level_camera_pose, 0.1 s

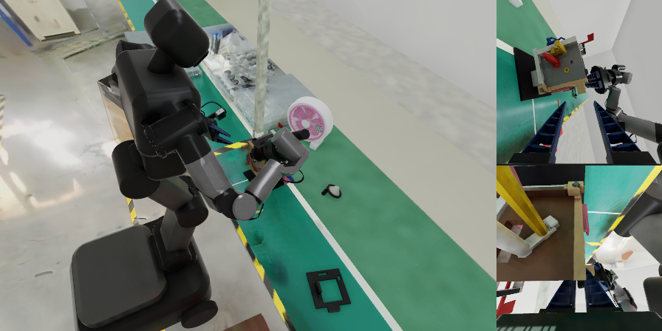R 43 883 920, -37 69 62, -86 0 -51, 12. L -70 891 998, 86 6 -51, -9 -96 -26, 52. Camera 1081, 1 73 69, 100 -1 0
R511721480463569562414500449012 L483723499586506449491404474052

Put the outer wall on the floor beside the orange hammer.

R511721480463569562414500449000 L486723495587501450500400498053
